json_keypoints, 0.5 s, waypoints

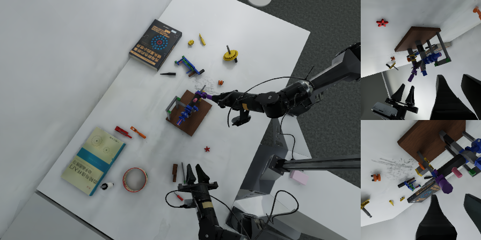R 325 -76 196, 71 -7 -70, 51 74 44, 42. L 281 212 178, 60 -65 -47, 80 48 35, 29. Camera 321 237 876, 13 -22 -97, -87 -49 0
{"right": {"points": [239.7, -67.7, 279.8, 309.2, -98.7, 182.0, 340.4, -52.9, 209.2]}, "left": {"points": [209.1, 290.8, 234.6, 300.4, 224.3, 187.0, 260.8, 200.7, 169.7]}}

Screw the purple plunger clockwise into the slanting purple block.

{"right": {"points": [243.2, -67.6, 281.7, 305.8, -79.6, 175.3, 349.8, -68.7, 218.3]}, "left": {"points": [208.8, 290.7, 234.4, 300.0, 224.2, 186.8, 260.7, 200.6, 169.5]}}
